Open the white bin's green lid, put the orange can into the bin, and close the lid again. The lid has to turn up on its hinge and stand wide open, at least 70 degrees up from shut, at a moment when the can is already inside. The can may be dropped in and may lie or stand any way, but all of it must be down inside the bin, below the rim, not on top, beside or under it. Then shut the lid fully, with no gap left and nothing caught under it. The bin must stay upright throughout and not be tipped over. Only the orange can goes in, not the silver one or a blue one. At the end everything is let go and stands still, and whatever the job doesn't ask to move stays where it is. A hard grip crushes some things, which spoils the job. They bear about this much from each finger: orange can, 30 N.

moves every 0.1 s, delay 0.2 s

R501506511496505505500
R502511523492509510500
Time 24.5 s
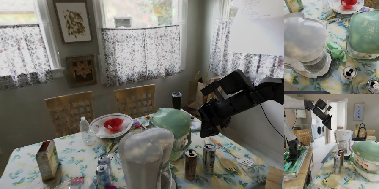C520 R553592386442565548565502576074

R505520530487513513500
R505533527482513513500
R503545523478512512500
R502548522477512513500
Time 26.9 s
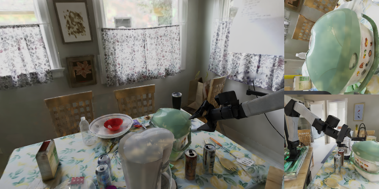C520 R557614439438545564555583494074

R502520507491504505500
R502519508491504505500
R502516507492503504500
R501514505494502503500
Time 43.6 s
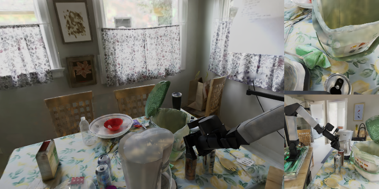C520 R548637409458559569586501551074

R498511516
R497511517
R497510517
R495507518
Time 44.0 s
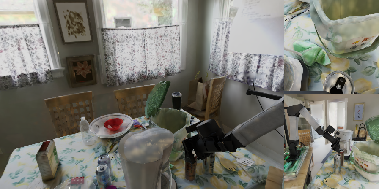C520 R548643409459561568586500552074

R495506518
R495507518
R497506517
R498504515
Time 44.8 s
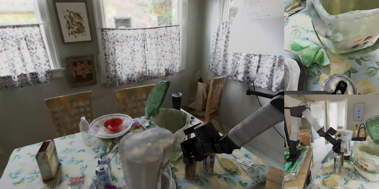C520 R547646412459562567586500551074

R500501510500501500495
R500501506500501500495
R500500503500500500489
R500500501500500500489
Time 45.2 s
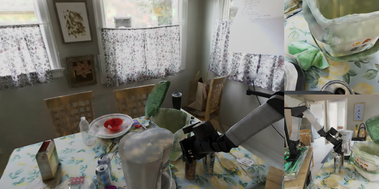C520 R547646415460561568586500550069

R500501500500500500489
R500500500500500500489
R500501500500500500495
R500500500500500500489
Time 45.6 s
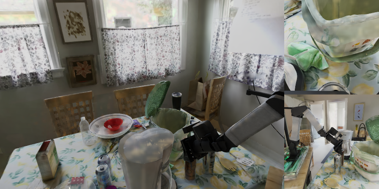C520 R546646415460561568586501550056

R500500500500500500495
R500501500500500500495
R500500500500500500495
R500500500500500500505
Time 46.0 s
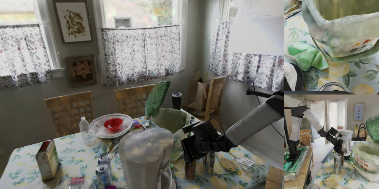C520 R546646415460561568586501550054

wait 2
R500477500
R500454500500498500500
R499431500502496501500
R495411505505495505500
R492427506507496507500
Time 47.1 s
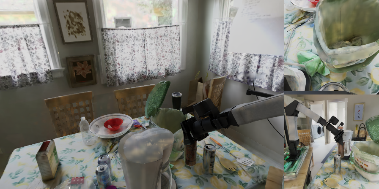C520 R546623415458565564584500554054

R492410514506489506500
R492415518506488505500
R490433528506488505500
R488456537505488504500
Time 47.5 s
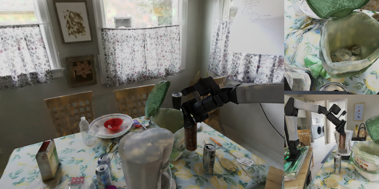C520 R546599419452564561579501561054

R489484539503489503500
R490498537502490503500
R490500534503491504500
R489496536505493506500
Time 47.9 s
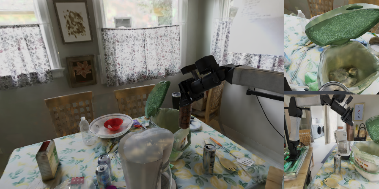C520 R543583433444556561574501568054

R488493537507493507500
R489494538507494507500
R492498524504495505500
R493506522502496503500
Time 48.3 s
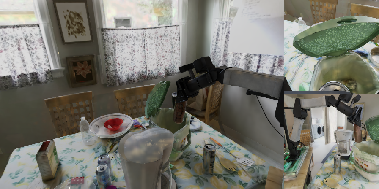C520 R540583447437549561570501572054

R490511525502496503500
R490511529503496504500
R492524525501497501500
R493532521
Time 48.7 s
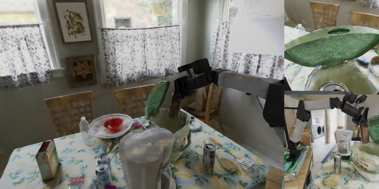C520 R538585457433543560567502574054

R491534518499498499500
R491537514497498498500
R492539512497499497500
R492539512497499496500
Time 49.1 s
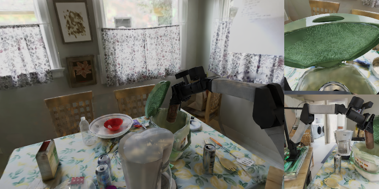C520 R535596465432543559566502575054

R494526508498500497500
R494527506498500497500
R494531504498500496500
R493535505497500495500
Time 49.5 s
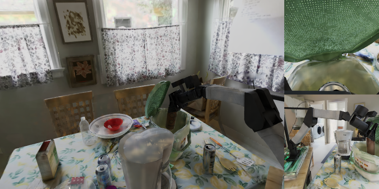C520 R534609468433548556566503575054

R494532504497500495500
R495530503497501495500
R495525501498501495500
R494520500498501496500
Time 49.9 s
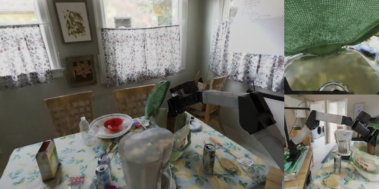C520 R533619471435552555566503575054

R494519499498500496500
R493517497498500497500
R493516497498500497500
R492514496498499497500
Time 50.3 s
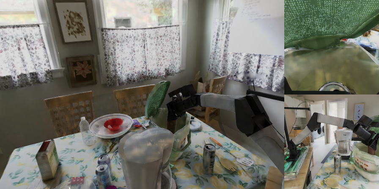C520 R533625472437555554566503575054

R492514496499499497500
R492513495499499497500
R492514495498500497500
R491512495499500497500
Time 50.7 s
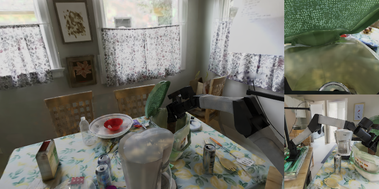C520 R533628473437556554566503575054

R492510495499500498520
R492507494499499498520
R492505494499499498513
R492505494
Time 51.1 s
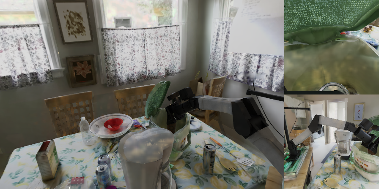C520 R533630473438557554567502574068

R493506494
R494506494
R496505496
R499503499
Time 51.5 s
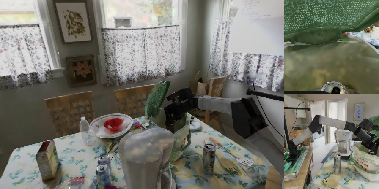C520 R532630472438558553566502575074

hold
R502499501
R501498501
R501498501
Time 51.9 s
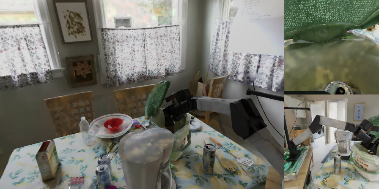C520 R531631471438559552566502575074

R501498501
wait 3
R507478495496503507500
R512456491493506514500
R514439485490508521500
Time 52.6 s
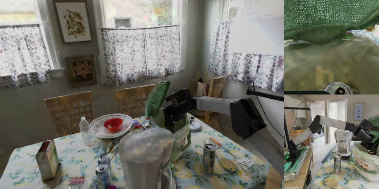C520 R531631471438559553566502575074

R518420484490510525500
R513428489494507521500
R507435490494507521500
R501449488491507522500
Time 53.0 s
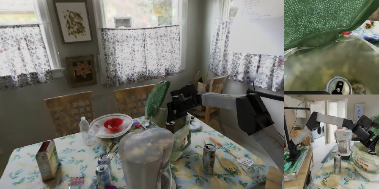C520 R534621469435555552570519569074

R499460486487507524500
R501461487485508526500
R503457489485509526500
R504452489485510527500
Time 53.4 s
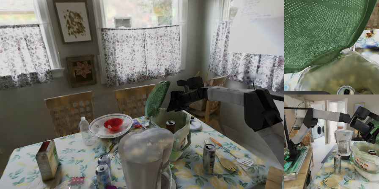C520 R534608469429544555570537561074

R503449488486510527500
R502449487486509527500
R503451487486509527500
R504453488485509527500
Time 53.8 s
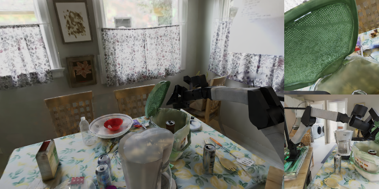C520 R533600469426533559564559548074

R505455488485509527500
R505455489485509527500
R506454490485510527500
R507454491485511526500
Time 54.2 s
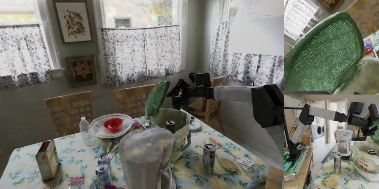C520 R531590468425521562551579535074

R507453491485511526500
R506453490486511527500
R496458497487508525500
R487465501488505522500
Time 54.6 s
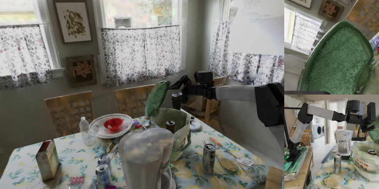C520 R532580468428512568533592520074

R480470503490502519500
R481477502494501514500
R483490504492500511500
R486498507491500508500
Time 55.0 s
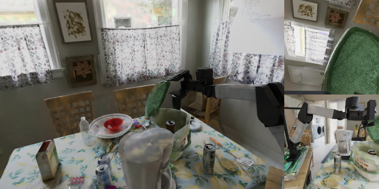C520 R529570469430503572515598510074

R487499507491500508500
R488496504493500507500
R489494501495500506500
R489494500496500505495
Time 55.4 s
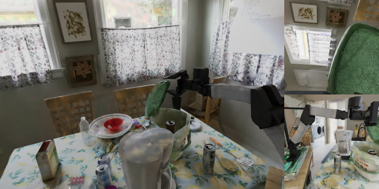C520 R525569472431503572508600503074

R489495501496500505495
R489496502496500505489
R490498502496500504489
R492500500496499503489
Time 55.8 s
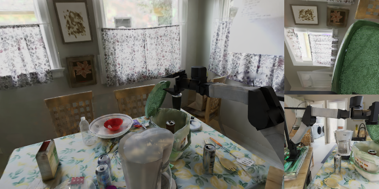C520 R523566473431502572504600501066

R494500499497499502491
R495500498498499502490
R496500498
R496500498
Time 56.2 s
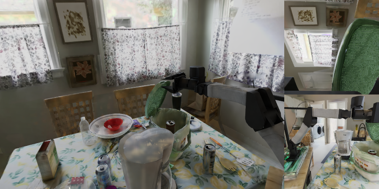C520 R522566474431503572502600498044

R496500498
R496500498
R496500498
R498500498
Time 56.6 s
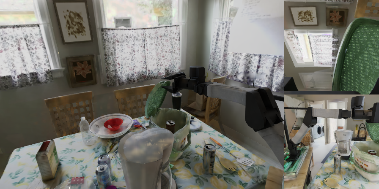C520 R522566474431503572501600497045

hold
hold
hold
R501499500500500500495
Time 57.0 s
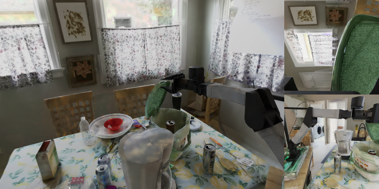C520 R521567474431503572501600497045

R501499500500500500495
R501499500501500500495
R501499500500501500495
R501500500500501500495
R501500500500500500495
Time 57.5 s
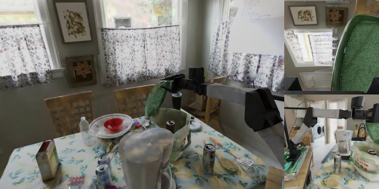C520 R521567474431503572501600497037

R501500500500500500495
R501500500500500500495
R501500500500500500495
R501500500500500500495
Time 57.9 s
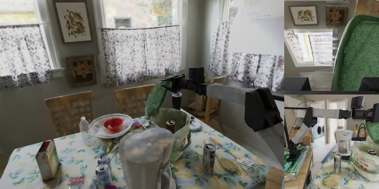C520 R521566474431503572501600497025

R500501500500500500495
R501501500500500500495
R501501500500500500495
R500502500500500499495
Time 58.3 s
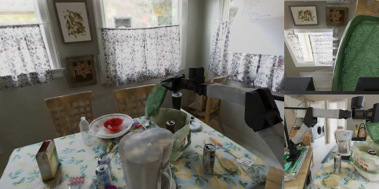C520 R521566474431502572500600497018

R500502500499500499495
R500502500499500499495
R501501500500500500495
R500501500500500500495
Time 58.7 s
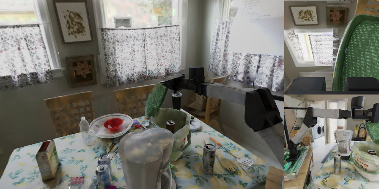C520 R521566474431502572500600497004

hold
hold
hold
R505505497501500501508
R510508494502500502500
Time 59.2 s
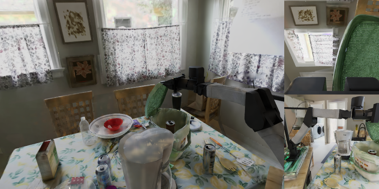C520 R521566474431502572501600497003

R518512490502500503500
R523511486502500504500
R527515484
R528519483
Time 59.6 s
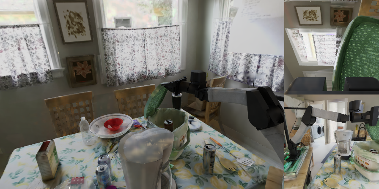C520 R523569471431496572497600503003

R529524482497498499514
R529527480496498498510
R529529479493498494517
R530524477491498491510
